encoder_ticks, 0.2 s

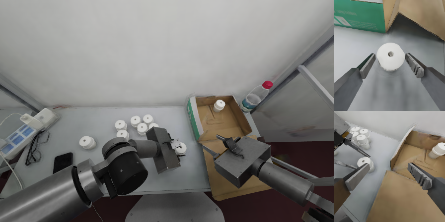R joints -98 92 -152 100 -36 -54 -144, 406 -114 134, 66 41 -63, 52 -85 0, 66. L joints -106 -104 147 -60 -22 41 23, 409 -1 58, 20 -64 -74, -95 -31 1, 55. Camera 260 78 584, 54 -5 -84, -4 -100 4
930,3094,316,3187,1640,1431,413,66,841,864,3724,1365,1801,2510,2307,55

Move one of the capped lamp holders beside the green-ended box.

933,3101,316,3185,1639,1422,414,66,840,863,3724,1366,1799,2511,2308,59
